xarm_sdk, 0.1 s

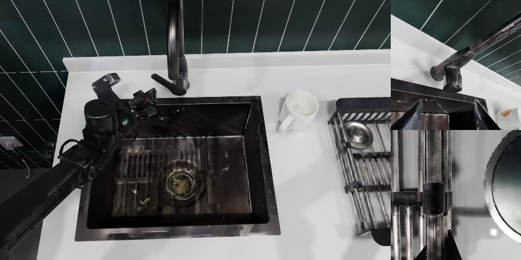R 363 -624 40, 37 4 -93, 0 -100 -5, 8. L 521 77 150, 85 -41 -33, -8 -72 69, 55. Camera 67 -28 829, 46 -2 -89, -4 -100 0
right.set_servo_cartesian([363.1, -623.6, 39.7, -177.1, -21.6, -1.3])
right.set_gripper_position(78)
left.set_servo_cartesian([520.6, 77.3, 149.8, 115.9, -40.4, 46.7])
left.set_gripper_position(534)

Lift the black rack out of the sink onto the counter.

right.set_servo_cartesian([352.4, -624.8, 35.9, -177.5, -19.3, -1.3])
right.set_gripper_position(0)
left.set_servo_cartesian([521.3, 81.1, 146.8, 116.5, -40.5, 47.3])
left.set_gripper_position(536)
